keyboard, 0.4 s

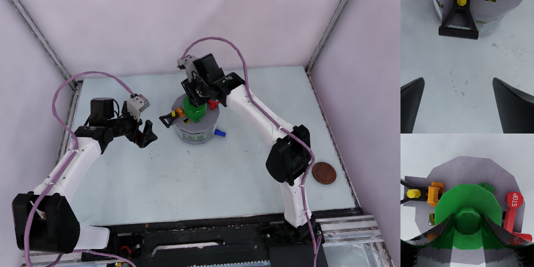R -33 719 554, -49 70 52, 73 1 68, 28. L -201 751 444, 61 58 54, 69 -5 -72, 83. Camera 923, -1 87 49, 100 1 0

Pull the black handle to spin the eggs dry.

R> f2 x12 L> d6 w9 i2 e3 l1
